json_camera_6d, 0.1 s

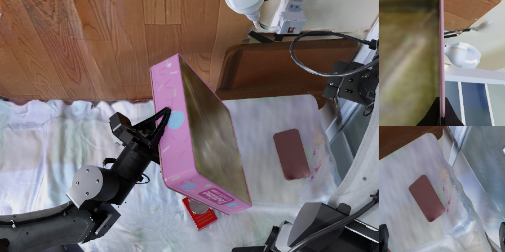R 328 -53 627, 19 12 98, 91 36 -22, 97. L -46 -23 631, 56 -82 6, -49 -40 -77, 2. Camera 823, 0 -53 -85
{"right": {"position": [0.328, -0.053, 0.627], "rotation": [0.376, -0.926, 0.040, 0.908, 0.359, -0.215], "gripper": 0.097}, "left": {"position": [-0.046, -0.023, 0.631], "rotation": [-0.663, -0.404, 0.630, -0.493, -0.397, -0.774], "gripper": 0.002}}

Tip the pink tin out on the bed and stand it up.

{"right": {"position": [0.328, -0.053, 0.627], "rotation": [0.376, -0.926, 0.040, 0.908, 0.359, -0.215], "gripper": 0.098}, "left": {"position": [-0.057, -0.028, 0.617], "rotation": [-0.598, -0.374, 0.709, -0.605, -0.370, -0.705], "gripper": 0.000}}
